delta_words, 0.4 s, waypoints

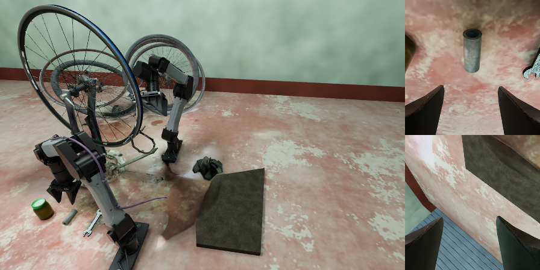R -183 445 889, 8 74 -67, 14 66 74, 57. L -565 717 622, 1 100 2, 99 -1 -15, 58. Camera 817, 0 54 84, 100 0 0

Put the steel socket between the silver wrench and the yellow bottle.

done
